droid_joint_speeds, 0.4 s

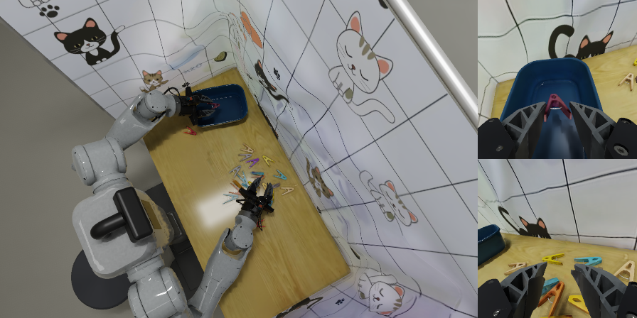R joints -98 -59 64 -117 41 23 -6, 429 -31 77, 75 55 -36, 48 -83 -27, 36. L joints 115 -72 -120 -130 5 49 -45, 379 328 111, 77 -13 -62, -26 -96 -12, 29. Camera 262 -144 1298, 10 19 -98, 89 -45 0

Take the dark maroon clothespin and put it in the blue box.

[0.19, -0.77, 0.12, -0.05, 0.08, 0.99, -1.29, 0.53, -0.18, -0.12, 0.11, 0.33, 0.05, 0.01, 0.17, 0.71]
